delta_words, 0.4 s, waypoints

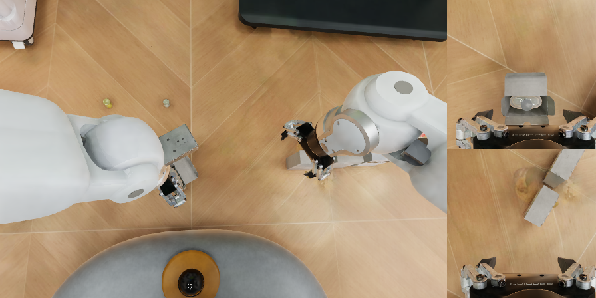R 230 592 121, 0 100 0, 53 0 -85, 88. L -48 636 81, 12 99 7, 51 0 -86, 101. Camera 776, 11 97 22, 99 -11 0

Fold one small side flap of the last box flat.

R right 0 tipaway 0 open 1 L down 26 away 1 tipaway 0 close 5
